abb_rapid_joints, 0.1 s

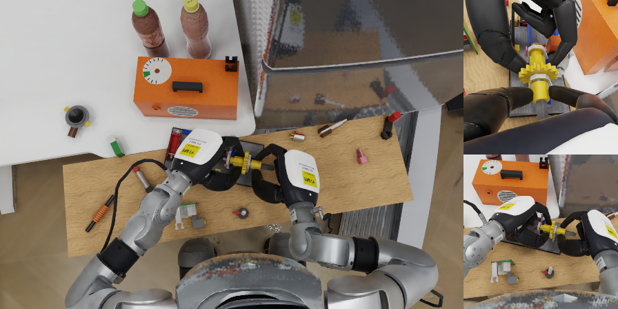R joints -10 -53 68 -46 29 53 -68, 263 -44 85, 37 69 -62, 93 -33 18, 19, tips -19 105 186, -18 137 194, -18 100 111, -38 101 107, -57 106 101. L joints 0 45 -37 -21 21 11 -6, 271 -3 79, -9 -76 -65, 97 -22 12, 24, tips 10 102 189, 12 142 195, 12 102 112, 31 108 109, 49 113 101. Camera 117 22 891, 21 -1 -98, -5 -100 0
T_ROB_R: MoveAbsJ [-10.4,-53.1,67.8,-46.1,28.8,53.1,-67.7], vmax, fine, tool0;
T_ROB_R: g_MoveTo 18.7;
T_ROB_R: Set_thumb [-18.8,104.7,185.6];
T_ROB_R: Set_index [-18.3,136.9,193.5];
T_ROB_R: Set_middle [-18.2,100.4,110.7];
T_ROB_R: Set_ring [-37.6,101.2,107.5];
T_ROB_R: Set_little [-56.7,105.6,101.2];
T_ROB_L: MoveAbsJ [-0.5,44.9,-37.1,-20.8,21.2,10.9,-6.1], vmax, fine, tool0;
T_ROB_L: g_MoveTo 23.7;
T_ROB_L: Set_thumb [9.9,102.2,188.8];
T_ROB_L: Set_index [11.7,141.7,194.5];
T_ROB_L: Set_middle [12.3,102.3,112.3];
T_ROB_L: Set_ring [31.4,108.0,109.2];
T_ROB_L: Set_little [49.5,113.3,101.2];

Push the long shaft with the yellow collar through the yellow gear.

T_ROB_R: MoveAbsJ [-10.4,-52.5,67.6,-45.8,29.1,53.5,-67.9], vmax, fine, tool0;
T_ROB_R: g_MoveTo 0.0;
T_ROB_R: Set_index [-18.2,136.3,193.2];
T_ROB_R: Set_middle [-18.3,100.3,110.8];
T_ROB_R: Set_ring [-37.6,101.3,107.4];
T_ROB_R: Set_little [-56.8,105.6,101.4];
T_ROB_L: g_MoveTo 29.2;
T_ROB_L: Set_thumb [9.9,102.5,188.6];
T_ROB_L: Set_index [11.6,141.0,194.2];
